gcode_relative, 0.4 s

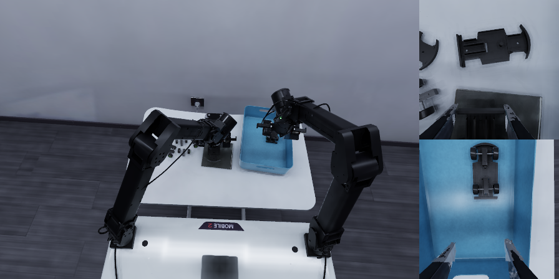R 381 -209 129, 25 -3 -97, -12 -99 0, 56. L 403 29 46, 49 1 -87, 1 -100 0, 49. Camera -169 36 938, 54 1 -84, 4 -100 1

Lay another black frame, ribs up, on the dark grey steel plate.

T2 G91 G1 X-0.2 Y-1.8 Z-19.6 A-1.4 B2.6 C-0.8 S37.0
